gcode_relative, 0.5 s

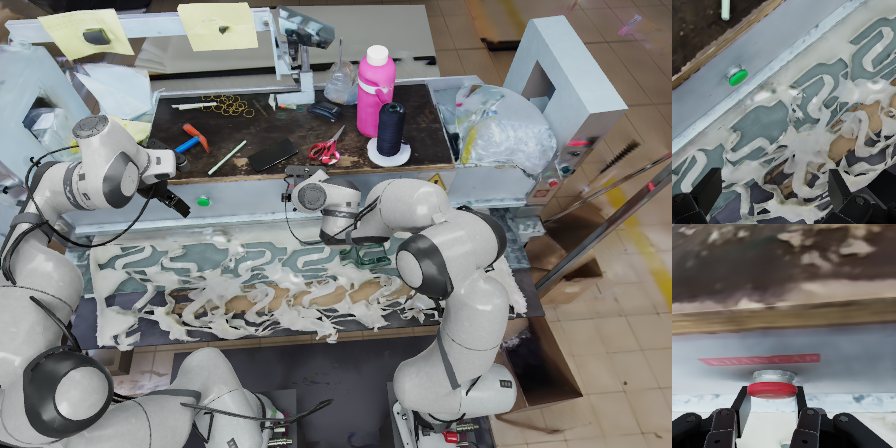R 637 75 255, 59 12 -80, 1 -99 -15, 40. L 500 406 437, 14 -9 -99, -62 -78 -2, 88. Camera -133 4 1296, 53 -3 -84, -7 -100 -1

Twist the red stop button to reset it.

T1 G91 G1 X0.1 Y-0.4 Z0.1 A0.0 B0.0 C0.1 S61.8
T2 G91 G1 X-3.1 Y11.5 Z1.7 A-0.1 B-0.3 C0.2 S88.1
